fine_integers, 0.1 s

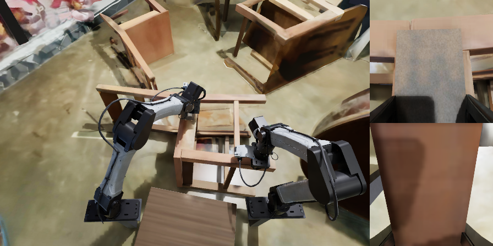R 177 -268 347, -2 -1 -100, 99 -15 -2, 43. L 480 5 369, 63 -9 -77, -14 -99 0, 61. Camera -176 20 1202, 55 1 -83, -1 -100 -2
17660,-26799,34733,-23722,-20443,307,4283,48012,463,36932,29061,-2007,10377,6107

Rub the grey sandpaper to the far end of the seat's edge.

17659,-26799,34733,-23719,-20449,302,0,48421,301,36023,29135,-2067,10291,1916
